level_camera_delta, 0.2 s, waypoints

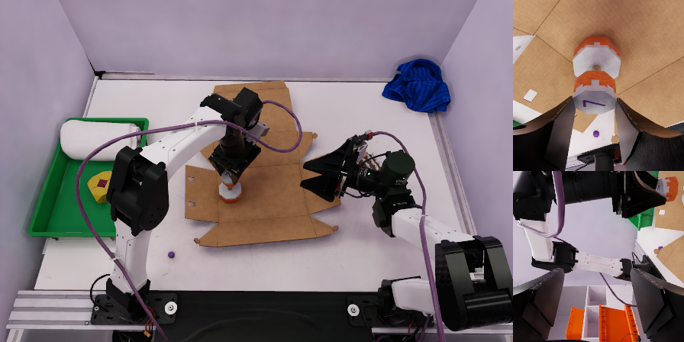R 116 723 434, -91 1 41, 0 100 -3, 72. L -73 843 502, 9 99 11, 79 0 -62, 42. Camera 943, 0 85 52, 100 0 0

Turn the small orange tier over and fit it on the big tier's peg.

R500500500500500501501 L498501497498500501458
